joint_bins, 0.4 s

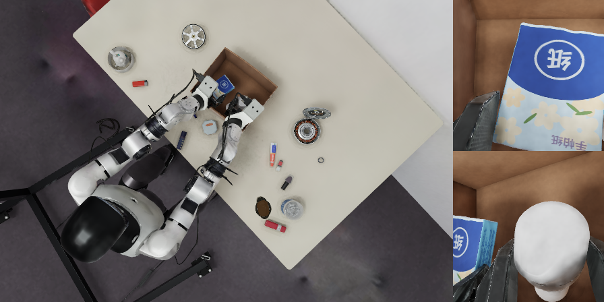R joints -76 -6 -23 69 22 43 -8, 494 -62 93, 75 25 -61, -3 -91 -41, 44. L joints -77 -2 11 63 -12 47 13, 483 31 90, 75 -15 -65, -12 -99 9, 60. Camera 295 -150 1186, 4 3 -100, 60 -80 0

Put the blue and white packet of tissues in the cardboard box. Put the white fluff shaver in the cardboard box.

133 131 128 117 128 132 125 188 127 128 129 131 128 127 128 238
